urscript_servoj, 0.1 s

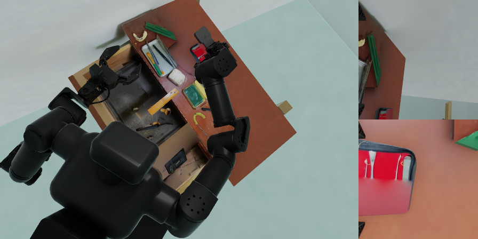R joints -53 -9 55 -71 16 65 66, 551 -16 173, 9 26 -96, 94 -33 0, 108. L joints 47 14 10 -142 14 16 -3, 376 238 297, 95 -14 -28, -14 -99 -1, 108. Camera 159 -119 1539, 7 5 -100, 52 -85 0
servoj([-0.9181, -0.1656, 0.9662, -1.2329, 0.2756, 1.1305, 1.1566]) # right
rq_move(0) # right
servoj([0.8212, 0.2473, 0.1725, -2.4840, 0.2492, 0.2771, -0.0533]) # left
rq_move(0) # left

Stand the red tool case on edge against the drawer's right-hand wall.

servoj([-0.9212, -0.1678, 0.9686, -1.2444, 0.2763, 1.1412, 1.1633]) # right
rq_move(11) # right
